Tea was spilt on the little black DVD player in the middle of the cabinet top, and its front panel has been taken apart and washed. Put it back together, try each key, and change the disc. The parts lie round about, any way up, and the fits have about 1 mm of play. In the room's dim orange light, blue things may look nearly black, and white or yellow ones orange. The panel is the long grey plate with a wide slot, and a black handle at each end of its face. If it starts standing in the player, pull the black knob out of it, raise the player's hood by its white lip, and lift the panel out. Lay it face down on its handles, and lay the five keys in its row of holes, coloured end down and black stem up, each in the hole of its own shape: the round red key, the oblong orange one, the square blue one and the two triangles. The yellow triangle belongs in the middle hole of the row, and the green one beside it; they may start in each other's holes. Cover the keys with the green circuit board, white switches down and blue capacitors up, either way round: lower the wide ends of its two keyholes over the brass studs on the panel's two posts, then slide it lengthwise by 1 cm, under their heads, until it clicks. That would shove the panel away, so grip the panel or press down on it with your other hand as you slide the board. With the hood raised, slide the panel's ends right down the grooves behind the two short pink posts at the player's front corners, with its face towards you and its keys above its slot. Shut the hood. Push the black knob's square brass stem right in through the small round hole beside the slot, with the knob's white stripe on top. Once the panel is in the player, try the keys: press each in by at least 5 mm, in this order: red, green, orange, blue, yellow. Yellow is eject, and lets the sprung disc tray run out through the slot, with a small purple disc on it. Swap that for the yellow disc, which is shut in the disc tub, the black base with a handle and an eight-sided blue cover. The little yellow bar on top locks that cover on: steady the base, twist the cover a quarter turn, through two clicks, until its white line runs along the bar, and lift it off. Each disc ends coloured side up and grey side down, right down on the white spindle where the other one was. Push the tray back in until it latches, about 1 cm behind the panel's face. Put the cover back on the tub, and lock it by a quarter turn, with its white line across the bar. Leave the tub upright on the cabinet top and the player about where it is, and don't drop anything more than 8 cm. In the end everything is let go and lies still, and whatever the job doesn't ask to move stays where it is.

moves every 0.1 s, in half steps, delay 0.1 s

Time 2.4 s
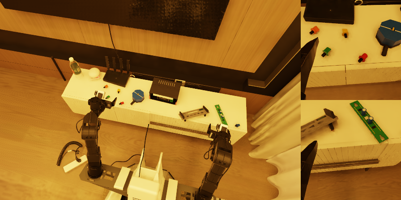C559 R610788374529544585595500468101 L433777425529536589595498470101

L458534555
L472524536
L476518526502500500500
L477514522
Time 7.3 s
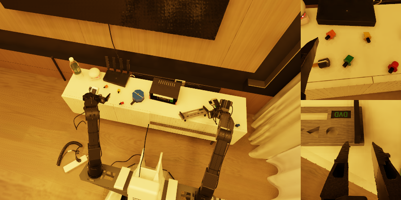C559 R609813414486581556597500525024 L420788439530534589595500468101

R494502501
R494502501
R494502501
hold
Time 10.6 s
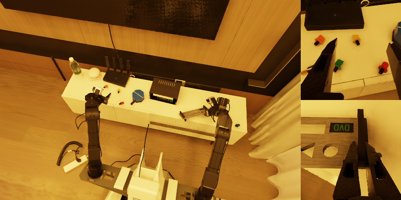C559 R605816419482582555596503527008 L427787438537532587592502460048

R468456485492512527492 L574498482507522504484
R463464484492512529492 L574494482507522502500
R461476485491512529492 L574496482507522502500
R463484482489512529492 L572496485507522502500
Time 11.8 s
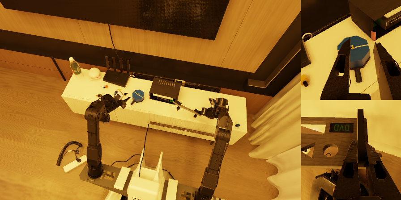C559 R587808408450576541581558490008 L468785430569522569566519428025

R460496481477510526492 L572496485512520499500
R461496483477510526492 L572498485512520499500
R461496485479508526492 L574494484512520499500
R461496483477508524492 L575494486514520499500
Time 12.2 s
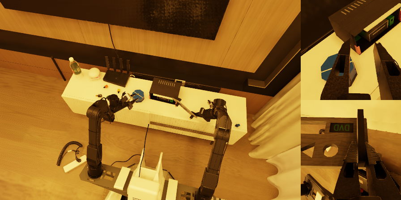C559 R580807404440572534568569473008 L481784428578516560556525421025

R461496483475510523492 L574494484514520499500
R461496483475508523492 L574496484512520499500
R461496483475508523492 L574494484514520497500
R463496482475508523492 L574496484514520497500
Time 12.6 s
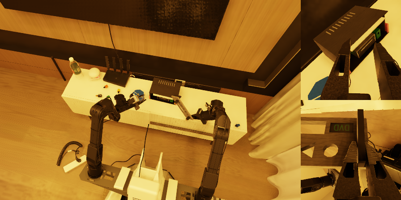C559 R573808400431568525554571455008 L495783425586510551545533417025

R463496482474506521492 L574498484514520497500
R461496483472506521492 L574494484516518496500
R461494483472506521492 L574494484516518496500
R461496483472506519492 L574496484514518497500
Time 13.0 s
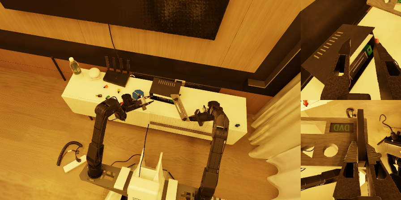C559 R566807396424562517541567439008 L509782422591504541536541416025

R475498492484502512492 L547498491508510498500
R477496491486500510492 L542498494506508499500
R477496491482502511492 L542498496508508498500
R475496490482502512492 L546496495507508496500
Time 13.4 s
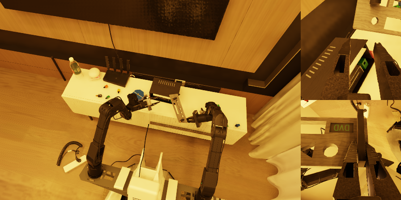C559 R562807393419558511534561428008 L519782421594500534530546417025

R483496496490502509492 L530500495
R487496497491502506492 L524500498
R486496495491502506492 L523498501502502500500
R485496496491500506492 L524498498504504499500
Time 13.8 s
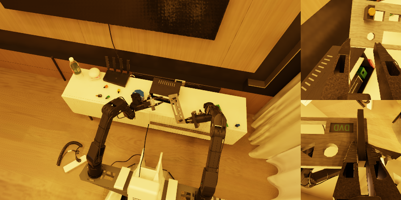C559 R559807392417555507530555422008 L525781421595498531528548417025

R487496497493500506492 L520500499
R487496497493500506492 L518500500
R489496497493500506492 L518498498502502500500
R489494498493500506492 L518498498
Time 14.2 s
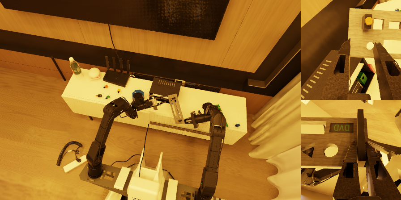C559 R557807391415553504528552419008 L528781421595497530527549417025

R490496500495500503492 L518502498502502501500
R492496500 L512500499
R494496499 L506500499
R496496501
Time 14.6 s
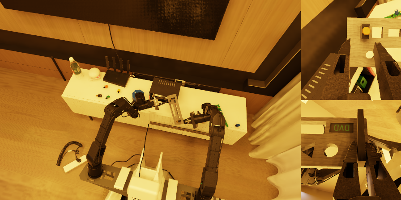C559 R556807390415552503527549417008 L530781421596497529526550417025

R496496501
R498496500
R498496500
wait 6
L517500502499500496500
L529500501
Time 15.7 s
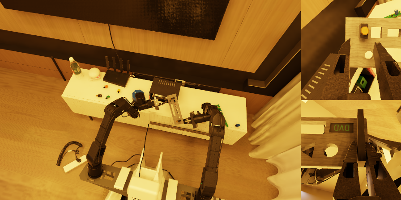C559 R556807391414552503527549417008 L531781421596497529527550418025

L529502499499500496500
L523500503
L520498507
L518498506
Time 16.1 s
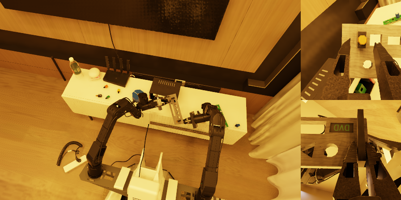C559 R556807391414552503527549417008 L536781421596495529528549418025

L515498504
L515500504
L515500504
L511500503
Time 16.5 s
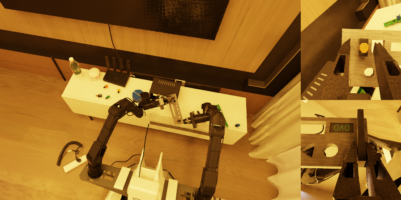C559 R556807391414552503527549417008 L539781422596495529528549417025

L509498502
L507500502
L504500501500500500475
L502502500500500500475
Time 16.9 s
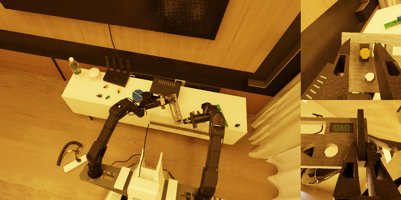C559 R556807391414552503527549417008 L541781423596495529528549417012

L500500500500500500488
L500500500500500500490
L500500500500500500490
L500500500500500500490
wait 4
R500500500500500500514
R500500500500500500510
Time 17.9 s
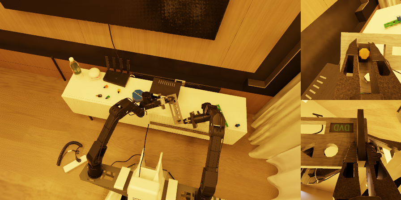C559 R556806391414552503527549417009 L541781423596495529528549417010

R500500500500500500508
hold
L499496502
L499496502
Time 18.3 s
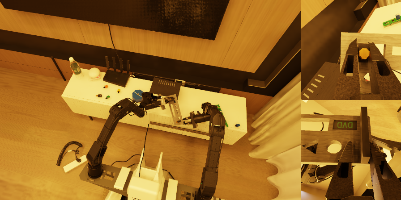C559 R556806391414552503527549417017 L541782423596496529527549417010

R520492499 L499496502
R541480498 L499496502
R560478500507500496500 L487506505489492505490
R568484502514500490500 L475518506476486512490
R560496502521496487500 L470522503469484516490
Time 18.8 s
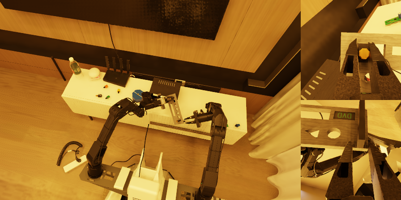C559 R562802390415552503530553421017 L540782424595499533529546416010

R552504502527492483500 L470524503469484516490
R546506501530490480500 L472524503468484514490
R546506501530488478500 L471524501468482514490
R543506500530488478500 L471524501470480513490
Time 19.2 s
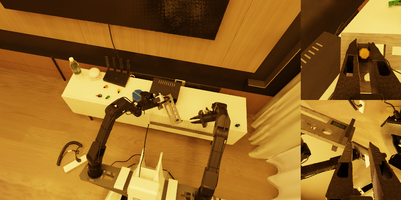C559 R571802391420560508541563434017 L533787426589517543537530412010

R541508500528486479500 L473524498470480513490
R541508498525486477500 L473524500472480511490
R539508499525484477500 L474520502472480511490
R539508499525484477500 L474520502472478511490
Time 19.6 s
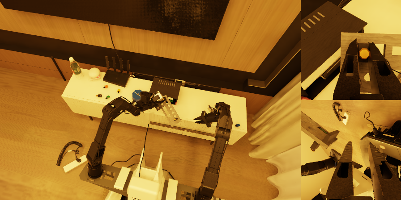C559 R579804391428569512557568453017 L527792427579533551549517414010

R539508499525484477500 L474522502474476510490
R541510498525482477500 L476518504476476510490
R541510498523480476500 L474520504476476510490
R541510498521480474500 L474518504475474508490
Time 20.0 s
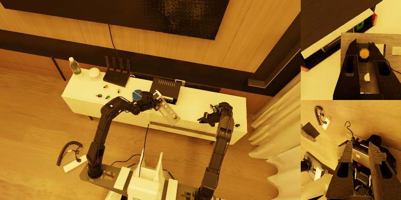C559 R585806391437576517572565475017 L521797428566550556563506422010

R539508499521480476500 L474518504477472508490
R539508499519480477500 L476520504478474510490
R541510498517480475500 L478522503478474510490
R541510498517478475500 L477522506480472509490
